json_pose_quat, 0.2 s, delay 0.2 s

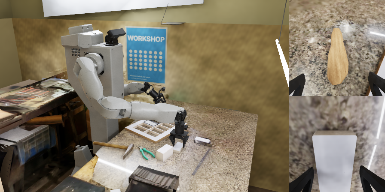R 661 -205 29, 1 -1 -100, 99 -11 1, 65. L 404 295 91, 74 16 -65, 21 -98 0, 90. Base. Head -6 50. Camera 983 -1589 873, -35 87 -34, 93 37 0
{"right": {"position": [0.661, -0.205, 0.029], "rotation": [0.008, 0.744, 0.668, 0.001], "gripper": 0.065}, "left": {"position": [0.404, 0.295, 0.091], "rotation": [0.046, -0.903, -0.097, -0.417], "gripper": 0.090}, "base": [0.000, 0.000, 0.000], "head": [-0.106, 0.872]}

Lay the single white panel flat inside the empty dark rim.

{"right": {"position": [0.664, -0.203, 0.026], "rotation": [0.007, 0.745, 0.667, 0.005], "gripper": 0.062}, "left": {"gripper": 0.089}, "base": [0.000, 0.000, 0.001]}
